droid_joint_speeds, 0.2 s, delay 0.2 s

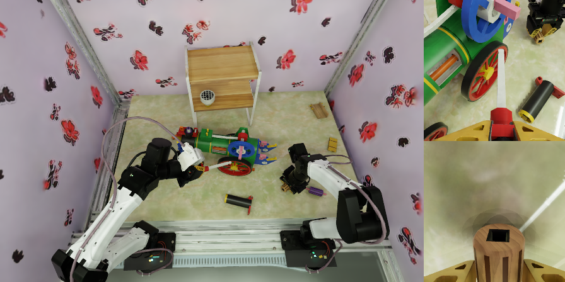R joints 7 80 41 -47 -4 63, 213 -266 28, 5 7 -100, -82 -57 -8, 29. L joints -30 55 55 -40 32 23, 203 93 254, 32 -77 -55, -92 -39 2, 14. Camera -129 44 961, 53 1 -85, -1 -100 -2

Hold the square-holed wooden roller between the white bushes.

[-0.34, -0.23, 0.10, -0.27, -0.47, -0.78, 1.00, 0.00, 0.00, 0.00, 0.00, 0.00, 0.00, 1.00]
